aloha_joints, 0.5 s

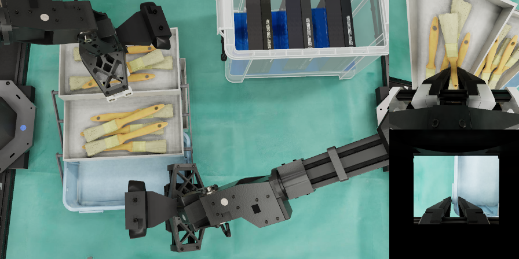R joints 19 33 -7 -10 42 22, -168 67 67, -3 42 -91, 100 6 0, 11. L joints 18 -4 29 -1 65 -3, 90 175 123, -1 1 -100, -94 -35 0, 12. Camera -150 0 799, 18 3 -98, 1 -100 -2
[0.314, -0.073, 0.507, -0.018, 1.139, -0.047, 0.19, 0.340, 0.572, -0.123, -0.173, 0.735, 0.386, 0.17]

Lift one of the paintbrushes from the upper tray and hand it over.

[0.313, -0.195, 0.388, -0.013, 1.299, -0.082, 0.00, 0.339, 0.572, -0.123, -0.173, 0.736, 0.386, 0.09]
